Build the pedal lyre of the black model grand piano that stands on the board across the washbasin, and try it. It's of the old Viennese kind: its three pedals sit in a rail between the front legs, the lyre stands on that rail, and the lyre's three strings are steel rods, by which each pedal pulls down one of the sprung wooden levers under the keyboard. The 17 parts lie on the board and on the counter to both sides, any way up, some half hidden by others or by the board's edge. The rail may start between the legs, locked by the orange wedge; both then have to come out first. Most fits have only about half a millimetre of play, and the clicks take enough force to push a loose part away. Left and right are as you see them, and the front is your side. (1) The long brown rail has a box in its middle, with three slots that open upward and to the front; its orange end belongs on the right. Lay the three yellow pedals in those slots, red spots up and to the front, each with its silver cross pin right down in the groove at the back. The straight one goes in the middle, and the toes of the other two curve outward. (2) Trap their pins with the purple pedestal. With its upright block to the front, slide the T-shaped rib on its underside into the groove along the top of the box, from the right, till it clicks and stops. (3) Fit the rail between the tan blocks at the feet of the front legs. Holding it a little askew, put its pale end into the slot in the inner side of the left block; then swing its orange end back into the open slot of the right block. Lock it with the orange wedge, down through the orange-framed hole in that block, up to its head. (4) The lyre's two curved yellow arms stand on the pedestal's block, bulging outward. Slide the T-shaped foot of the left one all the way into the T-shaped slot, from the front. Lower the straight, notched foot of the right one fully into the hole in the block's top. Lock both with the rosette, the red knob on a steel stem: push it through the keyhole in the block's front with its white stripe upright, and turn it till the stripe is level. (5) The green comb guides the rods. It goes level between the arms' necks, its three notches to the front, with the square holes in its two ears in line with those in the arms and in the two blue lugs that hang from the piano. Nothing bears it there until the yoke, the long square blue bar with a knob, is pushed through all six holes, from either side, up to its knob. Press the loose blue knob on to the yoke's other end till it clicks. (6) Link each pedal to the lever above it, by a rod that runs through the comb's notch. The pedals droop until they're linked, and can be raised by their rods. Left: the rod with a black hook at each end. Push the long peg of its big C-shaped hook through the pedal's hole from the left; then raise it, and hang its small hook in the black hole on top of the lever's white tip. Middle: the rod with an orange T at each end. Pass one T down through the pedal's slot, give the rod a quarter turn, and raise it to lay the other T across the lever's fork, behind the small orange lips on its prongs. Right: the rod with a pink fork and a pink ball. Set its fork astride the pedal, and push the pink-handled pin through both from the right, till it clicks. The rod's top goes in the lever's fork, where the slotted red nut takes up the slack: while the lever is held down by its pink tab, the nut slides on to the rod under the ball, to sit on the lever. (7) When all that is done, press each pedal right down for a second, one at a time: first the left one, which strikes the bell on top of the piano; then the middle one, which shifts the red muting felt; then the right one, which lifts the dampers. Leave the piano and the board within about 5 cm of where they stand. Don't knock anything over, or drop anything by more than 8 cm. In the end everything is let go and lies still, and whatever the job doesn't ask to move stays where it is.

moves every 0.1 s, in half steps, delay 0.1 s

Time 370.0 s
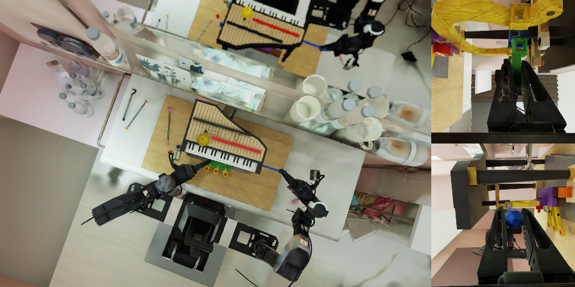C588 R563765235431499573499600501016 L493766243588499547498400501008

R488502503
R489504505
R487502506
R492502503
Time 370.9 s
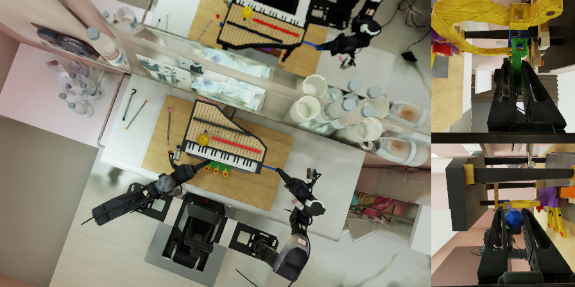C588 R560765236431499572500600501016 L493766243588499547498400501008

L505506509
L505504511502500498493
L508504513
L508504515
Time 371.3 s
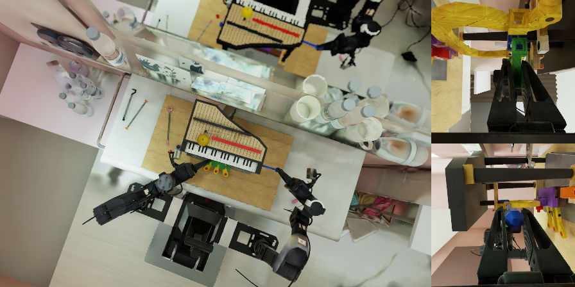C588 R560765236431499572500600501016 L494766244588497547497400500008

L505506511
L503504512
L506504513
L505504511
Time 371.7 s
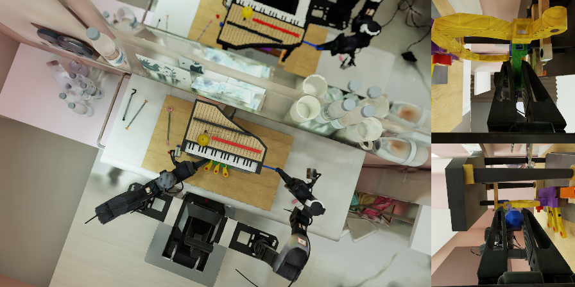C588 R560765236431499572500600501016 L495767247588497547497400500008

L505502511
L505500511
L503500510
L502502504
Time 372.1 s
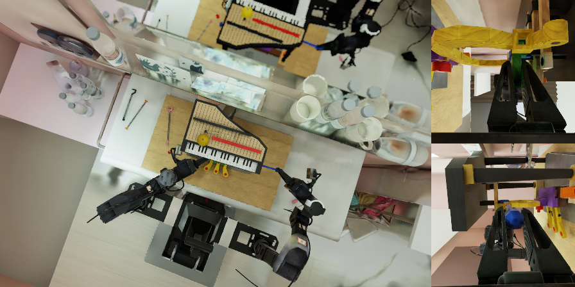C588 R560765236431499572500600501016 L495766248588497547497400500008

L502504502
L502504502
L502504502
hold
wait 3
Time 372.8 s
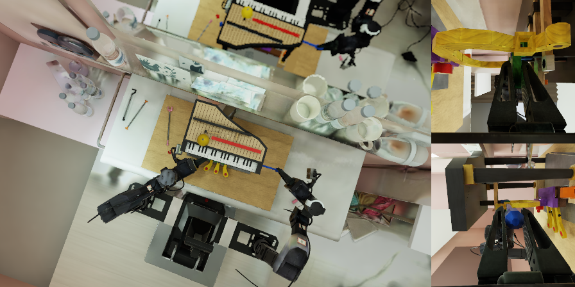C588 R560765236431499572500600501016 L495767249588498547497400500008

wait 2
L498496498
L496492498
L496490498
L496492498
L498494498
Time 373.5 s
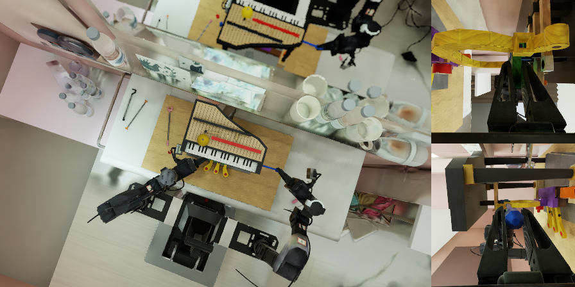C588 R560765236431499572500600501016 L495766249588498547497400500008

L498496498
hold
L498498498
hold
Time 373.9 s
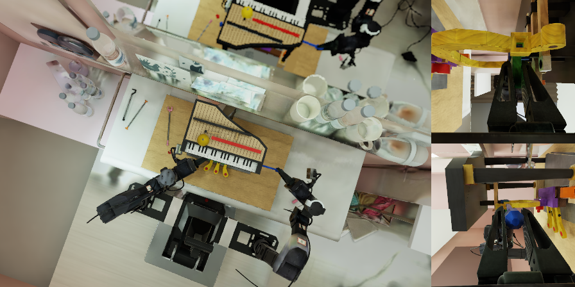C588 R560765236431499572500600501016 L495766249588497547497400500008

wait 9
L500502500
L500504500
L500506500
L500506500
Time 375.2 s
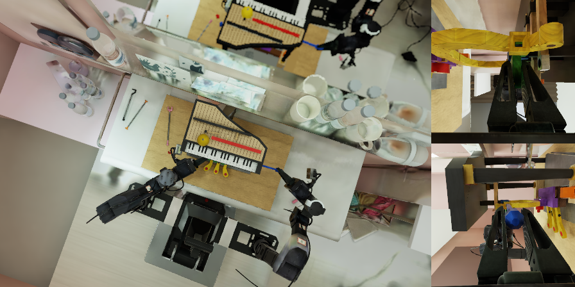C588 R560765236431499572500600501016 L495766248588497547497400500008

hold
hold
hold
hold
hold
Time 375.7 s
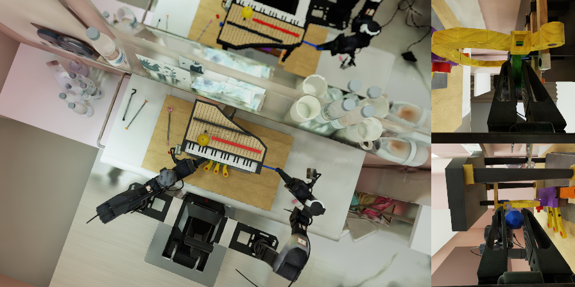C588 R560765236431499572500600501016 L495766248588497547497400500008

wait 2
R498500500
R496500498
R492502499 L500504500
R488502499 L502508502
R488500497 L502508502
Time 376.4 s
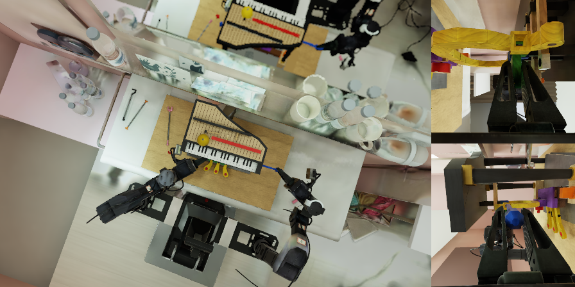C588 R559766236431499572500600501016 L495766248588497547497400499008

R488498497500500500490 L500506500
R492498499 L500500500
R494498499
hold
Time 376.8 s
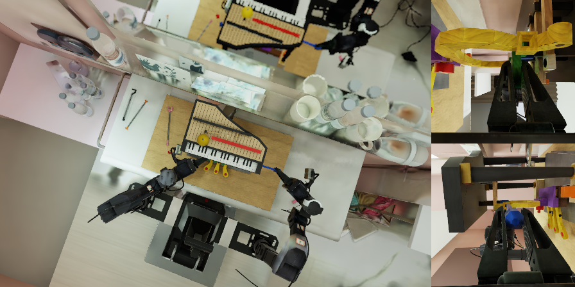C588 R558766236431499573500600501016 L495767248588497547497400500008

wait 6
L500496500
L500496500
L500494500
hold
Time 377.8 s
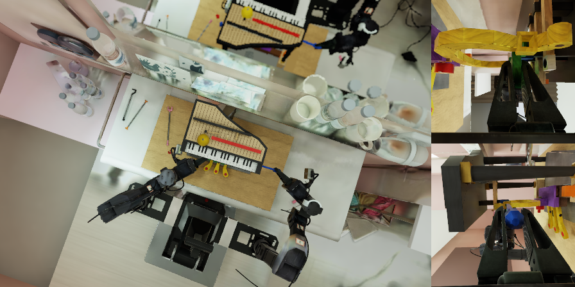C588 R558766236431499572500600501016 L495767248588498547497400500008

hold
hold
hold
hold
hold
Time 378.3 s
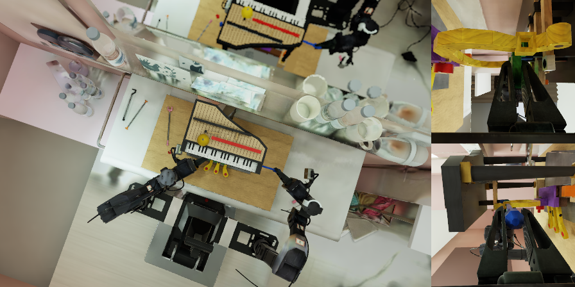C588 R558766236431499572500600501016 L495767248588498547497400500008

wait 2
R498498500
R496494502
R494494503
R492496503
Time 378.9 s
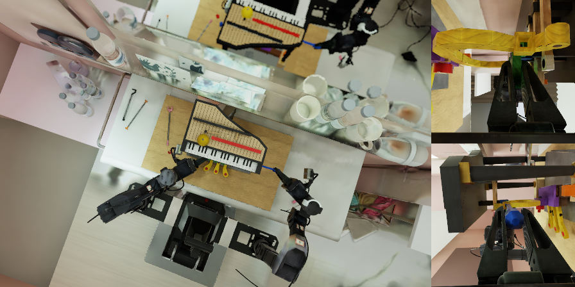C588 R557766236431500573500600500016 L495767248588498547497400500008

R490496503
R490496503
R488498503
R486502504
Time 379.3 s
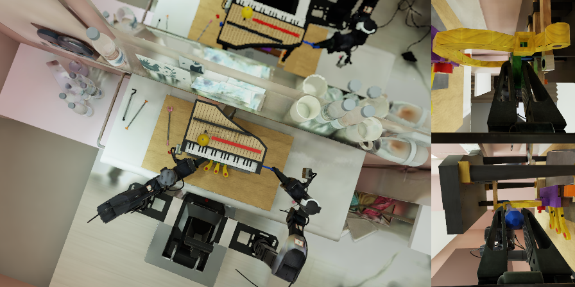C588 R556765237431500573500600500016 L495767249588497547497400500008

R488502501
R486502504
R485502506
R488502503
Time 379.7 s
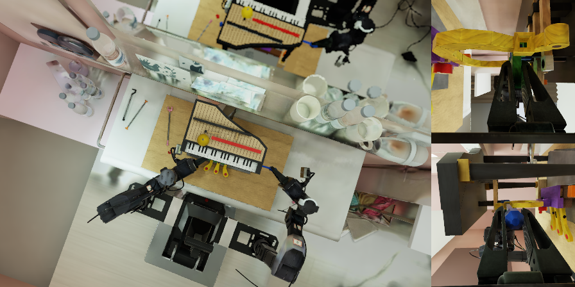C588 R553765237431499573500600501016 L495767249588497547497400500008

R490500503
R489498505
R489498505
R485500506
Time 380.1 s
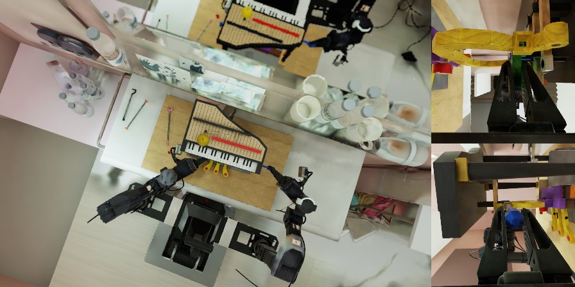C588 R551765238432499573500600501016 L495767249588497547497400500008

R485500506
R486500504
R489500505
R487500506
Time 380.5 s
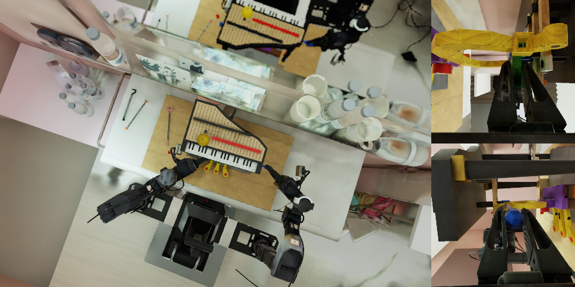C588 R549765239431500573500600501016 L495766249588497547497400500008

R486500504
R486500504
R487500506
R488500503
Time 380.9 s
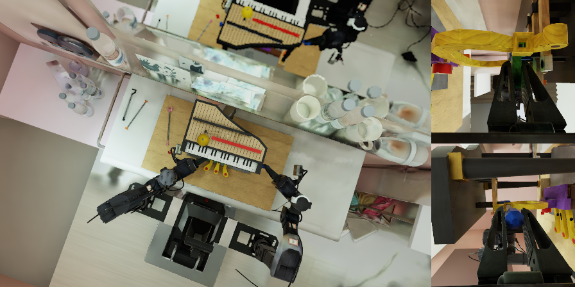C588 R546765240431500573500600501016 L495766249588497547497400500008

R489502505
R487504508
R487504508
R485502506
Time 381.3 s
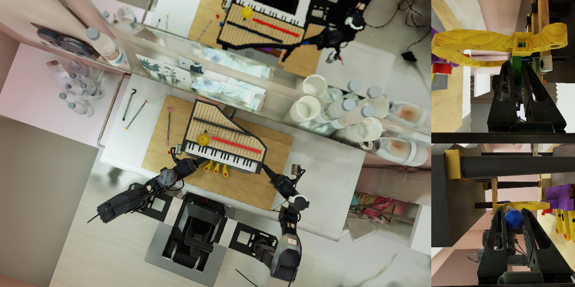C588 R544765240431499573500600501016 L495766249588497547497400500008

R485502506
R487502506
R487502506
R485502506
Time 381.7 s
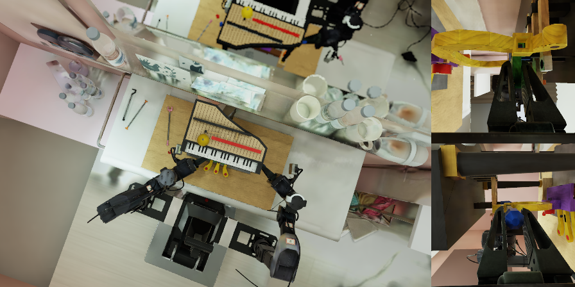C588 R542765241432499573500600501016 L495766249588497547497400500008

R485502506
R485502506
R485502508
R487504506
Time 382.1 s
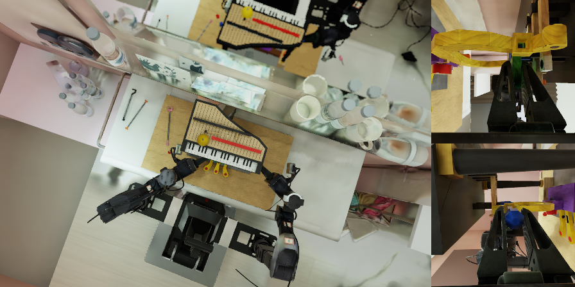C588 R539765242432499573500600501016 L495766249588497547497400500008

R485502506
R485504506
R485502506
R485502506
